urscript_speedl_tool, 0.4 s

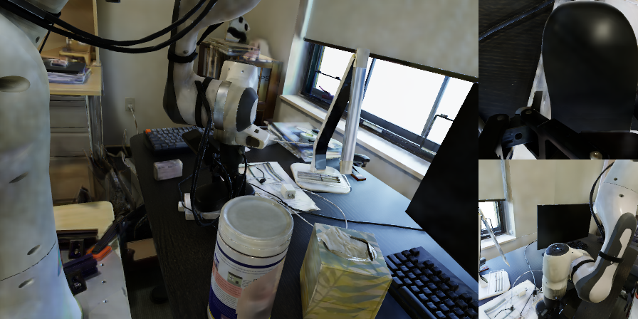R 16 442 685, 0 100 -1, -50 1 87, 88. Camera 467, 6 43 90, 99 -13 0

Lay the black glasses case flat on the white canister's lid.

speedl(in_tool([0.001, 0.000, -0.001, 0.00, 0.00, 0.00]), a=5)
rq_move(0)
